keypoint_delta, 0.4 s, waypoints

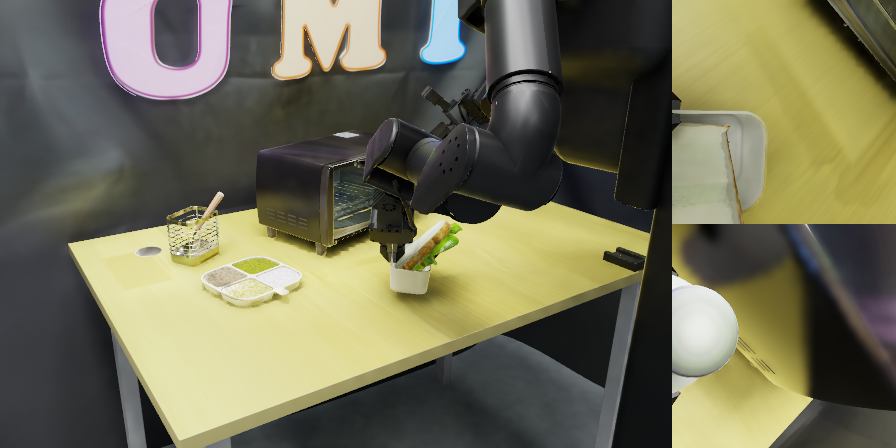R 213 408 1575, -71 71 -2, -3 0 100, 63. L 109 464 1100, 8 82 56, 99 0 -14, 2. Camera 533, 0 34 94, 100 0 0

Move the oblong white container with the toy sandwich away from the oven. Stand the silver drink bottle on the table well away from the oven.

R501489500498500516499500485 L501486500495499502504498501
